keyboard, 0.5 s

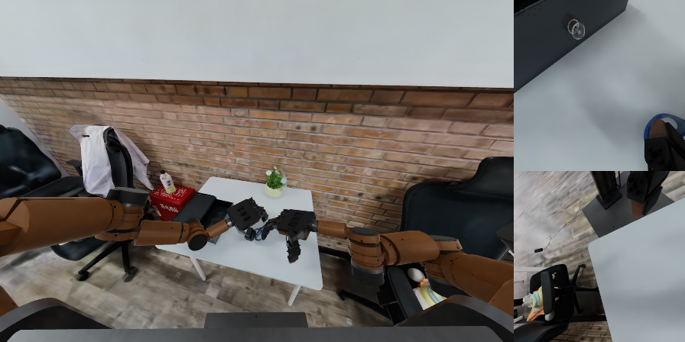R 127 634 323, 8 90 -42, 24 -42 -87, 131, tips -94 -52 164, -166 -192 133, -142 -214 127, -37 -90 44, -19 -109 34. L -5 699 481, 9 99 11, 33 -13 94, 75, tips -95 73 149, -122 149 154, -97 167 151, -37 90 42, -19 109 35. Base. Camera 720, 0 57 82, 100 0 0

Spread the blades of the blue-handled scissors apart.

R> a17 f9 w5 l1 x1 thumb -1 -1 0 L> x1
